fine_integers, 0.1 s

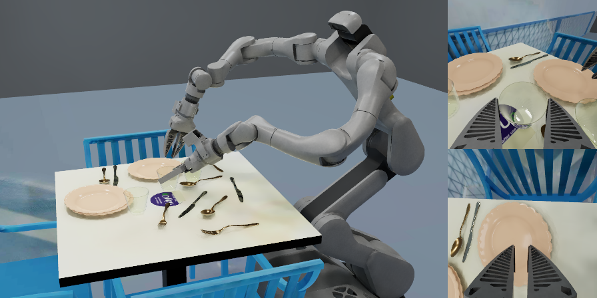R 583 -330 73, 36 -13 -92, -93 -12 -34, 26. L 640 -120 68, 59 -56 -58, -69 -73 1, 96. Camera 1053 1629 822, -32 -88 -34, -94 34 0
58331,-33020,7258,-21822,19832,-5421,2578,63955,-11978,6826,23413,-9279,12108,9577

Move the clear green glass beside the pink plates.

52710,-33075,7881,-22569,19598,-4671,2866,64068,-11980,7552,23420,-9298,12099,9062
